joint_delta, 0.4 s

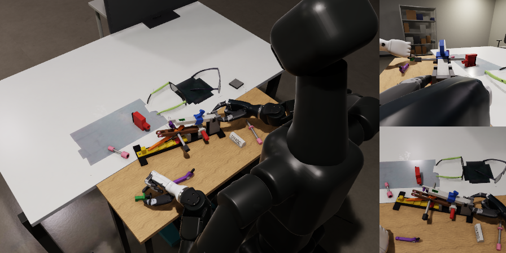R joints -36 -44 64 -10 48 4 -32, 442 -80 82, 21 98 1, 98 -21 -1, 36, tips -31 82 170, -33 139 178, -33 99 117, -52 101 114, -69 103 109. L joints 0 29 -31 -38 131 -13 -62, 334 305 22, 40 75 -52, 89 -46 2, 30, tips -8 86 173, -7 137 185, 6 98 122, 25 101 123, 44 103 122. Camera -267 552 1054, 55 -39 -74, -58 -81 0

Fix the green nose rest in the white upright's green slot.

R500500500500500500500464t500499500i500499500m500500500 L507512507526494524531499t500501500
